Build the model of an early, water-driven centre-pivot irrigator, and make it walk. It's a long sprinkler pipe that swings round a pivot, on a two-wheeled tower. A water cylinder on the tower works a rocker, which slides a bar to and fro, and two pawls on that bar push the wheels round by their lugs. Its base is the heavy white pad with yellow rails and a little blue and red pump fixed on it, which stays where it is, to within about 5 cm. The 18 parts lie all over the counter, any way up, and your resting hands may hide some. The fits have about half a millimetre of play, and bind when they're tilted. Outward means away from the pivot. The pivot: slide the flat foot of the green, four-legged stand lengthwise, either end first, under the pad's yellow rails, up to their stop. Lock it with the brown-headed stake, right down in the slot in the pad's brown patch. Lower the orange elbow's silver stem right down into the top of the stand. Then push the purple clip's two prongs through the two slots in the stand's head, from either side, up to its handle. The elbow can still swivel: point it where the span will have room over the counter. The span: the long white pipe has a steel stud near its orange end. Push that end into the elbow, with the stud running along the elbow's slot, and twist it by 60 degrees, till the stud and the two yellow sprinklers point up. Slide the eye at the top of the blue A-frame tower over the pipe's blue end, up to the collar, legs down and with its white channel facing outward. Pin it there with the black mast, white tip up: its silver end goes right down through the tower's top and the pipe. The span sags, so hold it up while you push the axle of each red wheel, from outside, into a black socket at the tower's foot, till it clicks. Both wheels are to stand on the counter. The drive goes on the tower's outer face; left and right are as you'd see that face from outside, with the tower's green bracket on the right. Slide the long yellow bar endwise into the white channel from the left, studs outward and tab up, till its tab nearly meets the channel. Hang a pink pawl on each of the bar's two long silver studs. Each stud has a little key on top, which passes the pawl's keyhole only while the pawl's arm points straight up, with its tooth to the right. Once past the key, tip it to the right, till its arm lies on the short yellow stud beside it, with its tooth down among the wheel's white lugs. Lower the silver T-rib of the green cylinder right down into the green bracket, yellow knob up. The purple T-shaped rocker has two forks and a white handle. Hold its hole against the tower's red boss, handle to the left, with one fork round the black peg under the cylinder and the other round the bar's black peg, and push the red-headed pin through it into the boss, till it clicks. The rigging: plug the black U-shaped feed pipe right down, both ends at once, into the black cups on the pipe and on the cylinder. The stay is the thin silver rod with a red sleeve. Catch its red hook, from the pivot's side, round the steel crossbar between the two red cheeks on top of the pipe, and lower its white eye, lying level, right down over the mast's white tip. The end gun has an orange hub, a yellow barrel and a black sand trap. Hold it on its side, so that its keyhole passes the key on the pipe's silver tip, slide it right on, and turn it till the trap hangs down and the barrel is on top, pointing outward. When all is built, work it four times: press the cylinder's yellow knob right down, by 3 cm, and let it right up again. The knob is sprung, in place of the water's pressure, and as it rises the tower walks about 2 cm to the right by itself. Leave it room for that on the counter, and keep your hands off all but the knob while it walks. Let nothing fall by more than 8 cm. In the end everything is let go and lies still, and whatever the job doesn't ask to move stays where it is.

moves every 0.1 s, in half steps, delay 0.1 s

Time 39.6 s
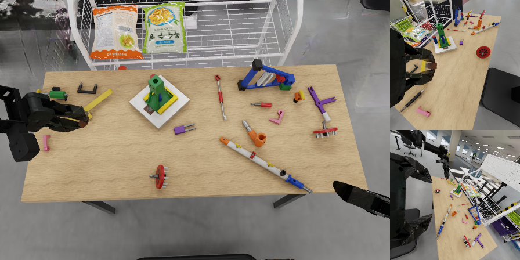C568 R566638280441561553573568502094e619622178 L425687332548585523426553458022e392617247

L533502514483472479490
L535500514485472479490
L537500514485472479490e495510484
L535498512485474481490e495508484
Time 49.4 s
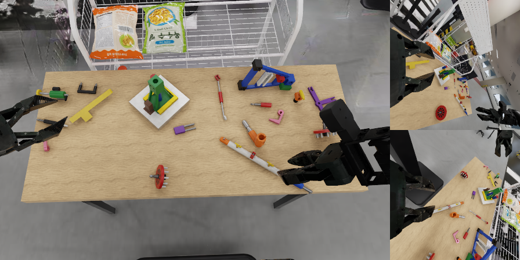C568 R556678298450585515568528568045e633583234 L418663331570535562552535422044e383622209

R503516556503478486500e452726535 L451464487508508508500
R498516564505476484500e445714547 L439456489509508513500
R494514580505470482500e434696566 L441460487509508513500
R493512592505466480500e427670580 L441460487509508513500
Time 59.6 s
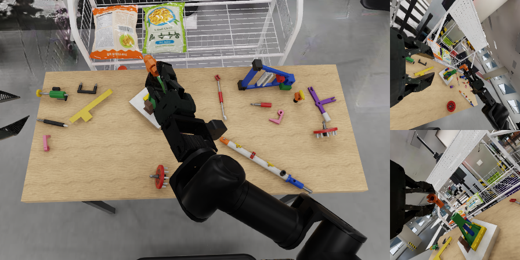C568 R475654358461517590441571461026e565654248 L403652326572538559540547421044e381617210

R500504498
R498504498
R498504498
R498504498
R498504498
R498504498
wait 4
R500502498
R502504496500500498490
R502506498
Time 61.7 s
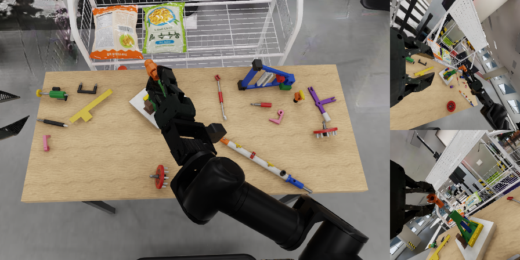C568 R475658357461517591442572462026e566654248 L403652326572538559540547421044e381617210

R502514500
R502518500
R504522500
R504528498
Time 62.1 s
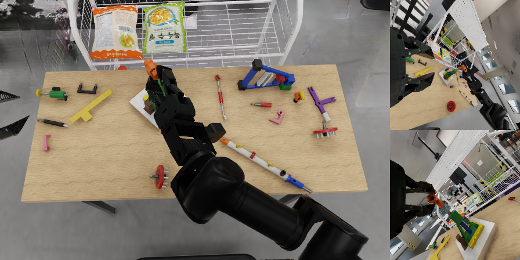C568 R475658358461515591441572463026e566654248 L403652326572538559540547421044e381617210

R504534498
R506534498494500498490
R506538496492500496490
R506544496492502496490
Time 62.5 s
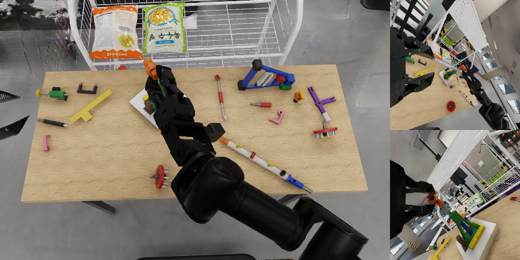C568 R475658358460513591441572464026e566654248 L403652326572538559540547421044e381617210

R506546496492502496490
R500500500500500500490
hold
R500504500
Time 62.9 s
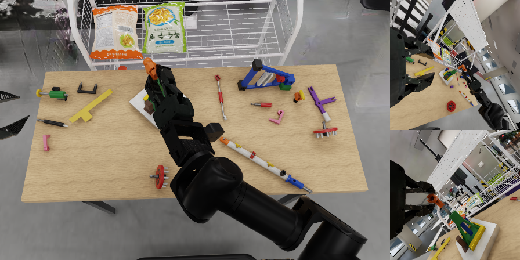C568 R474658358461512591441572465026e565654248 L403652326572538559540547421044e381617210

R500504500
R502504500
R502502500
R500500500
R502498500
R502496500
R500496500
R500496502
R502496502
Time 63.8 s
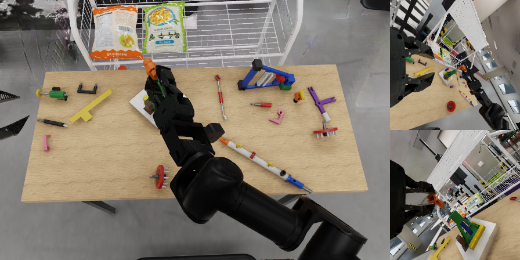C568 R474658358461513591441572464026e565654248 L403652326572538559540547421044e381617210

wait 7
R504498500
R510498501496500500490
R512498503494500500490
R514492503494502498490
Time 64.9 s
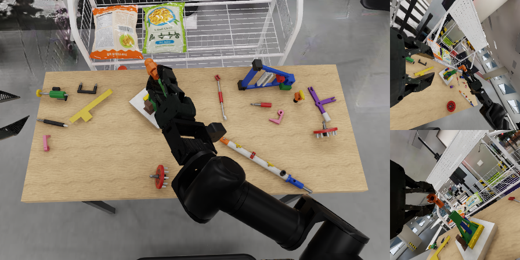C568 R475658358460515591441572462026e566654248 L403652326572538559540547421044e381617210

R508494500
R502494502
R500502502
hold
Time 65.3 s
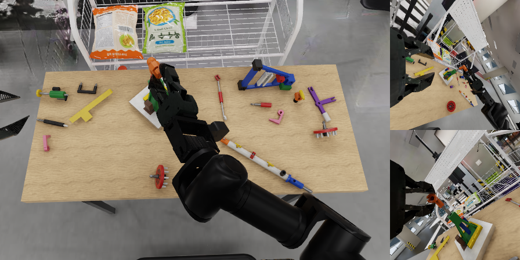C568 R477657358461518590442571461026e566653249 L403652326572538559540547421044e381617210

R500502500
R500502500
R500504500
R500506500
R500508500
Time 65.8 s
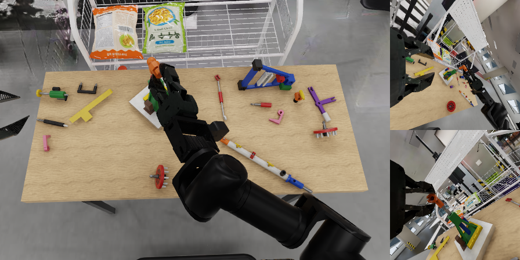C568 R477657358461518591442572461026e566653249 L403652326572538559540547421044e381617210

R500508500
R500508498
R500508498
R500508498
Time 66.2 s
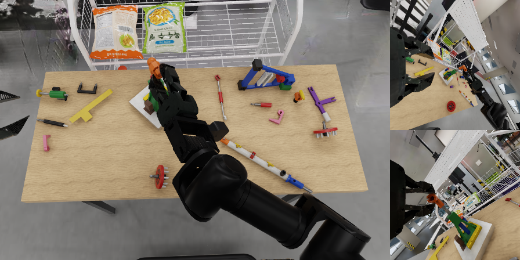C568 R477658358461517591442572461026e566654249 L403652326572538559540547421044e381617210

R500510500
R500510500
R500510498
R502510498
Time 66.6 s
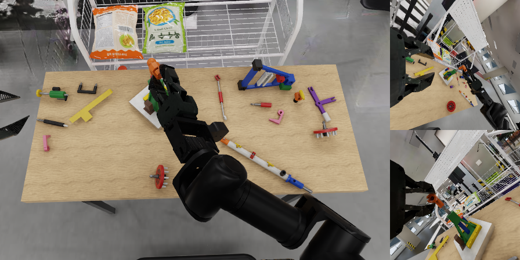C568 R477658358461517591442572461026e566654248 L403652326572538559540547421044e381617210

R502512498
R502514500
R502514500
R502518500
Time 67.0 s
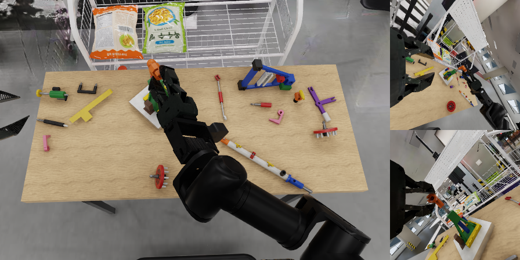C568 R476659358461517591442571462026e566654248 L403652326572538559540547421044e381617210

R502522500
R504528498
R502522498
R502522498
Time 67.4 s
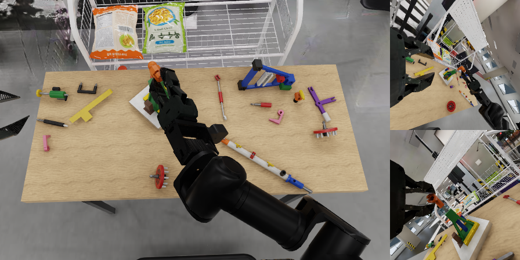C568 R477662358461517591442571461027e566654247 L403652326572538559540547421044e381617210

R502522500
R502518500
R502518498
R502520498
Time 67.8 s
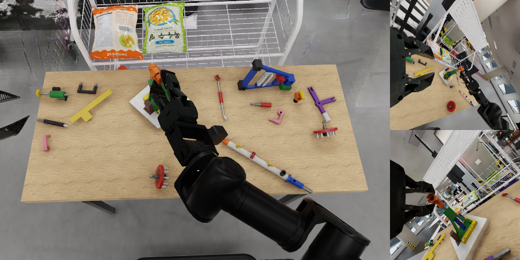C568 R477664358461517591442571461027e566654247 L403652326572538559540547421044e381617210

R502520498
R502516498
R502516498
R502516498
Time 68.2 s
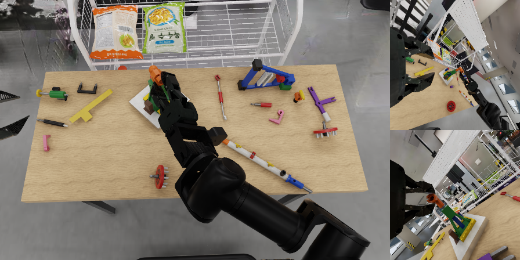C568 R477666358461517591442571461027e567655246 L403652326572538559540547421044e381617210

R502516498
R502514500
R502512500
R502508498
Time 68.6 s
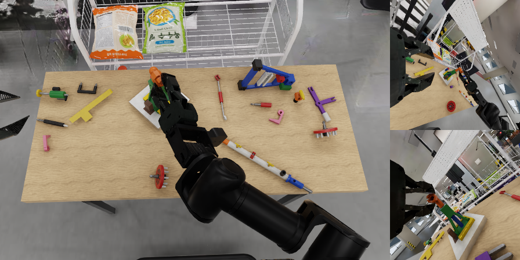C568 R477668358461517590442571461027e567655246 L403652326572538559540547421044e381617210

R502506498
R502506498
R502506498
R502506498
R502506500
R502504500
R502504500
R502504500
R502504500
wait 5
R500502500500500500523
R500502500500500500523
R500500500500500500520
R496492500502498502508
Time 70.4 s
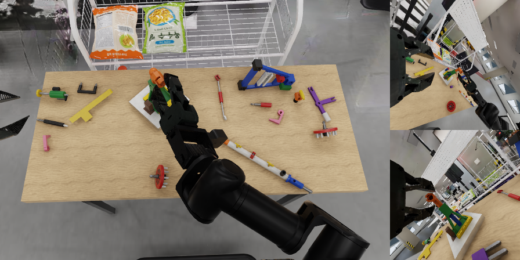C568 R477670358462518591442572461043e566655246 L403652326572538559540547421044e381617210

R496492500
R496492500
R496492500
R496492500
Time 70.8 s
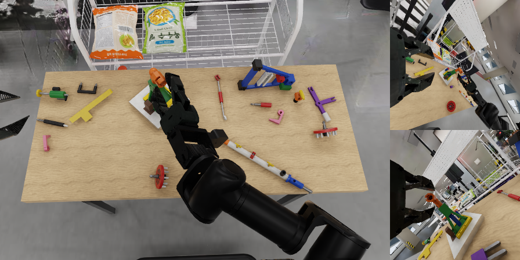C568 R478670358461518591442572461048e567655245 L403652326572538559540547421044e381617210

R499490490 L528512504490500499500
R503488480 L554524505482500499500
R501486480 L556520501484502499500
R501484474 L556522501484502497500
R504482466504496498500 L564528506482500497500
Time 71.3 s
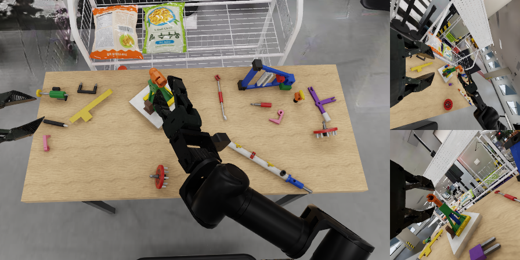C568 R479670356462518591442571461048e569656244 L410656327572542555541539417044e380615210

R506484462504496498500 L572528506480502497500
R499486474 L548514503488502499500
R506484472508492496500 L546514503488502499500
R518480467515488489500 L558526503482502501500
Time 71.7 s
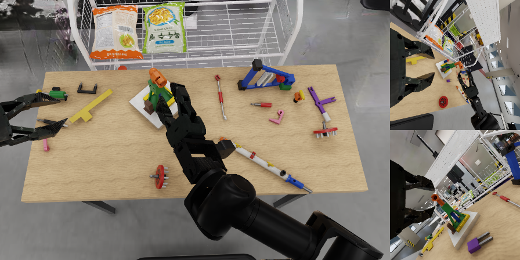C568 R481668350461517590443573462048e573657241 L422661329573547550542528413044e380615212

R522484461517486487500e570480500 L572526506480502499500
R506484470510488495500e548482507 L550514505488502499500
R513482481510488493500 L548514505490504503500
R523474479517486489500 L558524505484504505500
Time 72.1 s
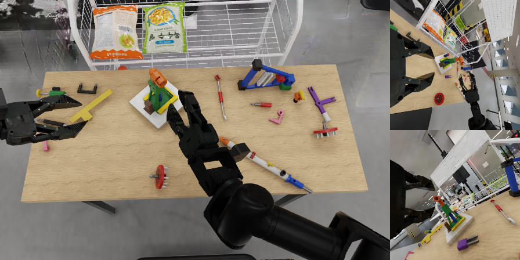C568 R487667344455513589454581465048e586653240 L433667330572554543541516410044e382618217

R535480480517486487500 L572526504482506505500
R515482485510490495500 L548514505488504503500
R519482487512490493500 L548512505490504503500
R527478481515486489500e560458509 L556524505486504507500
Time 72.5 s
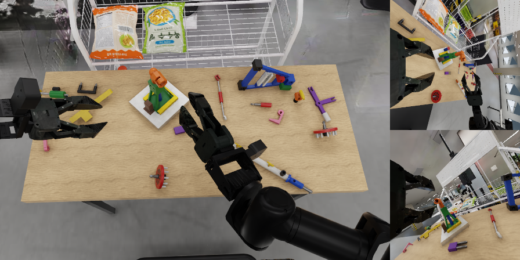C568 R494666341450509586463588470048e597648239 L444672331571561535539507408044e385622224

R539482484515486487500e566448510 L572526504484506507500
R515480487512488493500 L546514505490504505500
R519486487512490493500 L546516503492506508500
R529484486515486491500 L554526505489506513500
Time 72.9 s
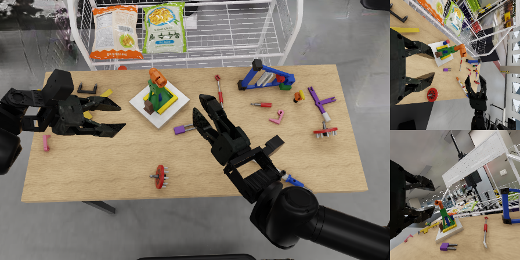C568 R502664338444505583473593476048e608640239 L455677331569568526536500407044e390626233

R541484488515486487500 L570530504487506513500
R523486491511490491500 L546516505493504510500
R521486489510490493500 L544518504495504512500
R529484484515486489500 L552528507493504518500
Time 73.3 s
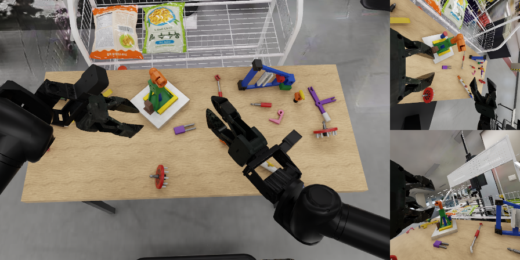C568 R509663336439504580482597482048e615634238 L465682332564574520533496406044e396628241

R541488488517488485500 L568532504493506518500
R523490491510492493500 L540520502495504512500
R523490489508490492500 L536528504499502512500
R533486486515486489500 L539542510499500518500
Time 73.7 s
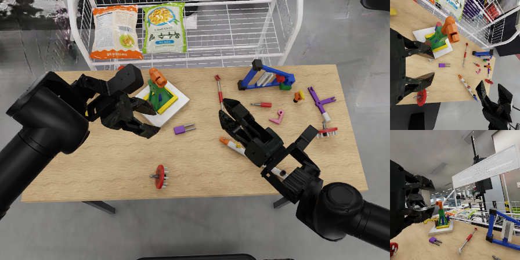C568 R516661334433501574492599491048e622626236 L476688334555582515532497405044e405630251

R547486491517486485500 L558548503497504520500
R551488485517482483500e530444494 L540550508499502516500
R559484483521482481500 L530556508499502512500
R540490492515488487500 L512540505500500508500
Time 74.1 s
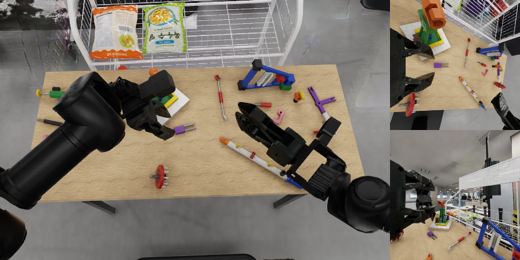C568 R527659331425501567504600504048e628616234 L485698335545588514530500405044e414632258

R537492488513488487500 L506514502
R551486481519482481500 L496502504
R544490492515490487500
R540488494515488489500
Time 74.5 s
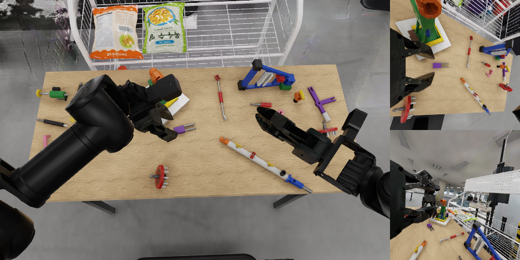C568 R538658328420502560515598516048e631608231 L486701335543589514530500405044e417633259

R549486483519482483500
R546488499515490485500
R540488494515488487500
R551486483519482483500
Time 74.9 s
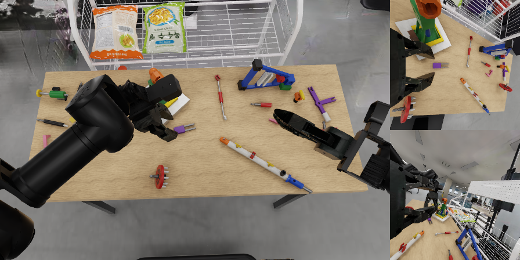C568 R547657325415505552523593529048e633603229 L486701336543589514530500405044e417633259

R546488497515490487500
R542486494515490487500
R551486483519484483500
R544486496515490487500
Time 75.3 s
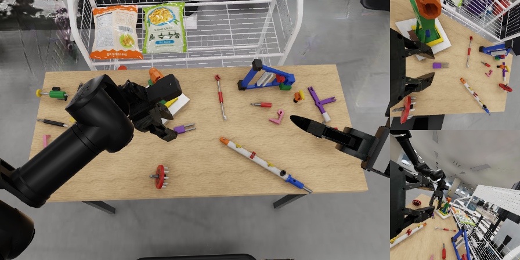C568 R558655322411509544530585543048e634599228 L486701336543589514530500405044e417633259

R540488494513488487500
R553488485519482483500
R546486499515490489500
R542488496515490487500
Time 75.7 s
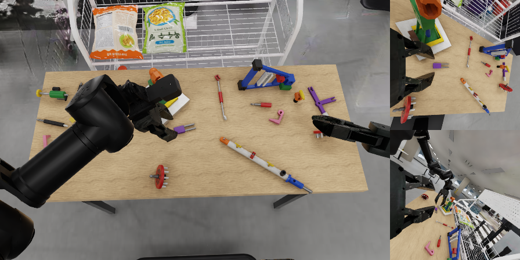C568 R567654320408514536534576555048e635596227 L486701336543589514530500405044e416633259

R553488487521484481500
R544486496515492489500
R536488498513492491500
R539490490515486487500
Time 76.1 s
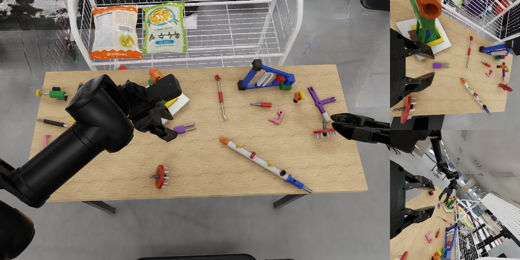C568 R577652319407520532536566565048e635594226 L486701336543589514530500405044e416633259

R542486496515490487500
R526490499510494493500
R518490499508494494500
R516492499506494494500
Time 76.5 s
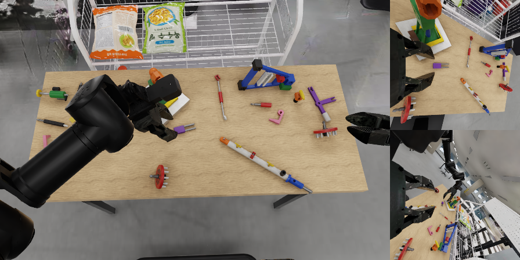C568 R586652316407526526536556574048e635593226 L486701336543589514530500405044e416633259

R516490501506496494500
R512492499506496496500
R512492499506496496500
R510494499506496496500
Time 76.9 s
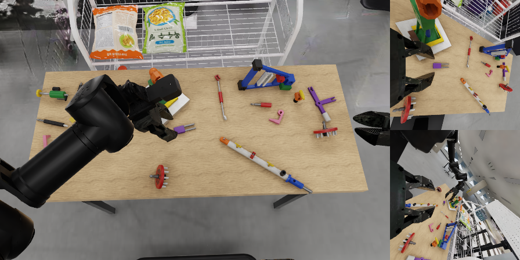C568 R589651316407528524536552578048e635592226 L486701336543589514530500405044e416633259

R510492501506496496500
R510492501504496496500
R504492502
R498494502
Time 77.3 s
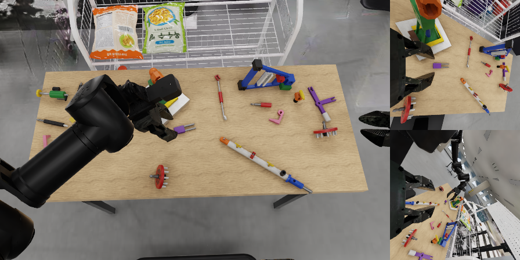C568 R592651315407530523536548580048e635592226 L486701336543589514530500405044e416633259

R496496502
R496496502
R496496502
R494496502
R494496502
R496496500
R496496500
R496496500
R496498500
R496498500
R496498500
R496498500
R496498500
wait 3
